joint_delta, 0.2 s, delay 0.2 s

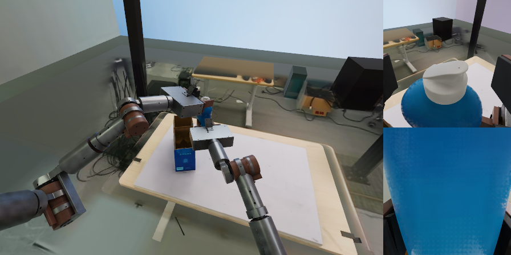R joints -79 114 81 -99 -37 32 15, 736 -53 280, 98 16 -14, 16 -99 0, 42. L joints -130 -91 134 -94 -15 45 -15, 742 -42 393, 56 -79 -23, -82 -58 0, 72. Torso joints 542. Base. Camera 151 1 751, 76 0 -65, 1 -100 1

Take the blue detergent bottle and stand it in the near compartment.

R501505499500492502498458 L499496500509500495501500 B500500500
